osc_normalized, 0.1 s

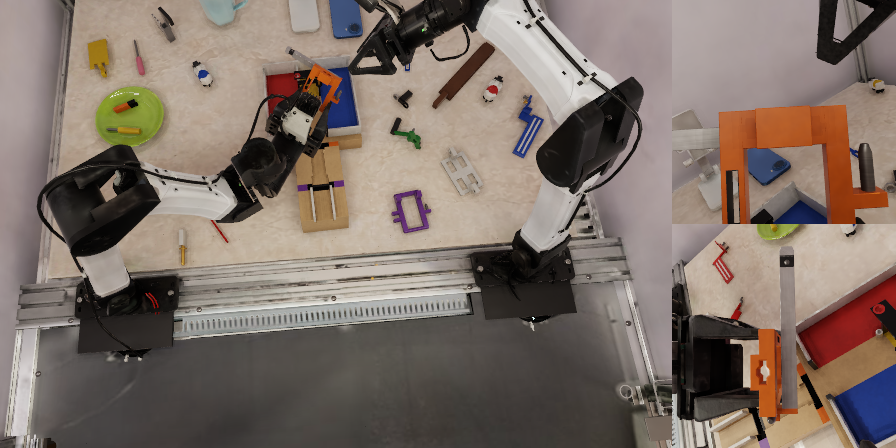R 334 -88 258, -3 80 -60, 81 -33 -48, 66. L 308 -3 182, 85 -52 3, -50 -83 -27, 54. Camera -143 -11 912, 28 -2 -96, -8 -100 0

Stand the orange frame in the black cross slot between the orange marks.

[0.000, 0.000, 0.000, 0.000, 0.000, 0.000, -0.37, 0.000, 0.000, 0.000, 0.000, 0.000, 0.000, 0.11]
